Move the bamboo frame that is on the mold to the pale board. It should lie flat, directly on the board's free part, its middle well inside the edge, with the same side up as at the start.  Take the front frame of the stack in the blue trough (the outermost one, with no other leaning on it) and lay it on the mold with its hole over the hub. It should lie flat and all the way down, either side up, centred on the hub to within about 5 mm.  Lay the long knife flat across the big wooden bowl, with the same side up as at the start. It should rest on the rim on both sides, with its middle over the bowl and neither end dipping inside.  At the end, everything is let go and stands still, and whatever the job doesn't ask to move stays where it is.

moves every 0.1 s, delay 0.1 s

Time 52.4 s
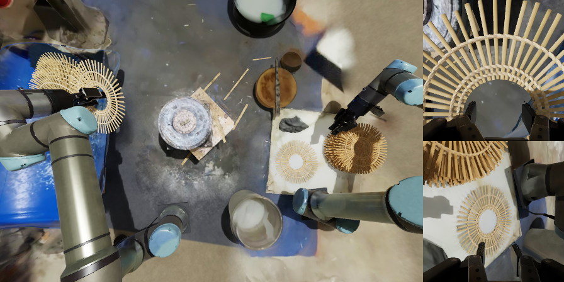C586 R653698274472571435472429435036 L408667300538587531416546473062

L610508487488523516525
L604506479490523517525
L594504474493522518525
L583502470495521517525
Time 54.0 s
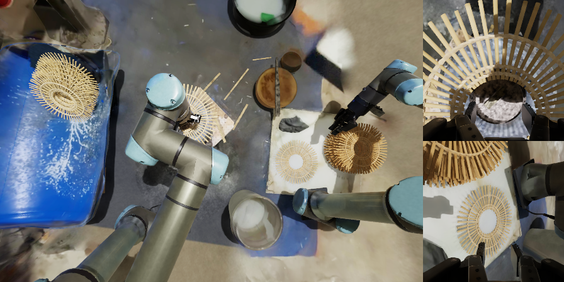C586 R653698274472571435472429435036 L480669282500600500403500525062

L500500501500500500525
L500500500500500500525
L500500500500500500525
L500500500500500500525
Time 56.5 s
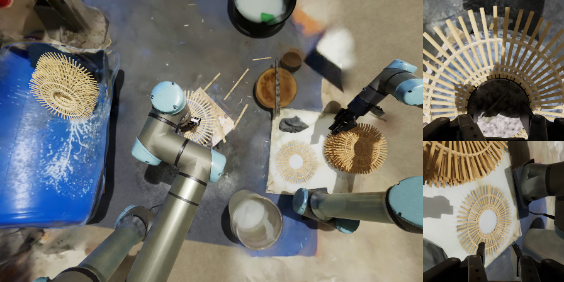C586 R653698274472571435472429435036 L479678281500600500403500525057

hold
hold
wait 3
L498491496502500500500
L491466487507500498500
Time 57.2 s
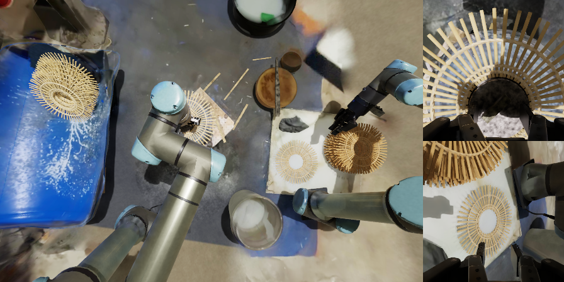C586 R653698274472571435472429435036 L479678281500600500403500525057

L482436472513500497500
L473417458517500495500
L469417450518500496500
L471431452516500496500
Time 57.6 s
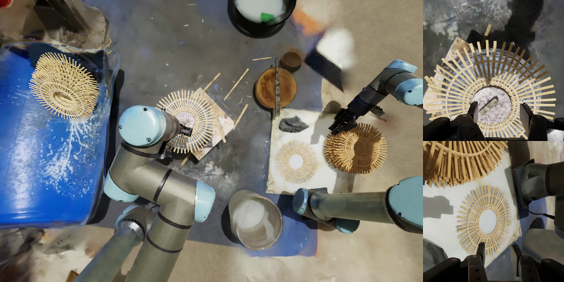C586 R653698274472571435472429435036 L473655270504599516403500525057

L479456465511500497500
L490481483505500498500
L497497495
hold
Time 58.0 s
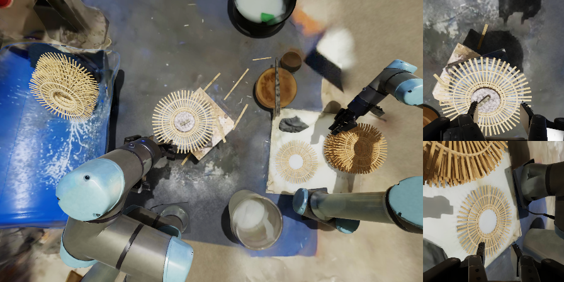C586 R653698274472571435472429435036 L466640259508596528403501525057

hold
hold
hold
hold
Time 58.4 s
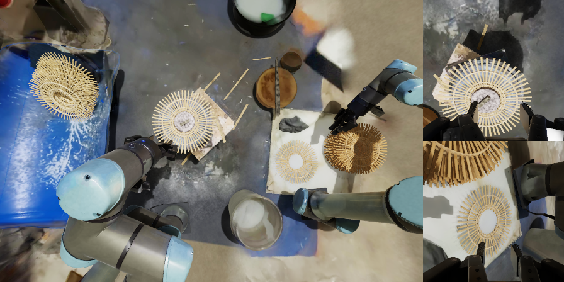C586 R653698274472571435472429435036 L466640259508596528403501525057

hold
hold
hold
hold
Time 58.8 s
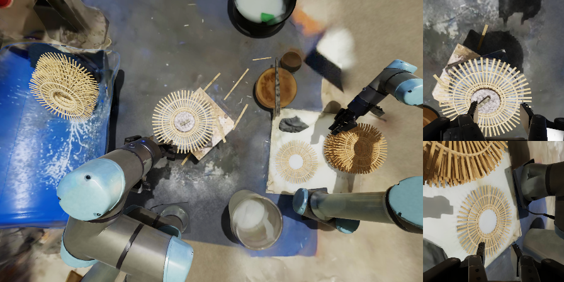C586 R653698274472571435472429435036 L466641259508596528403501525057

hold
hold
hold
hold
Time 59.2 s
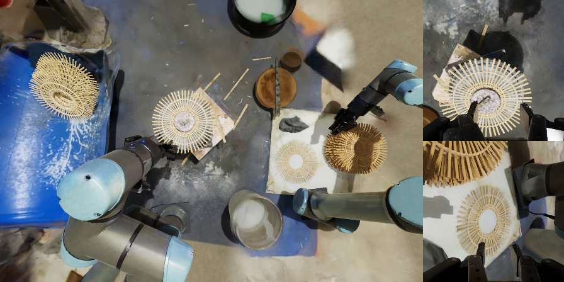C586 R653698274472571435472429435036 L466641259508596528403501525057

done
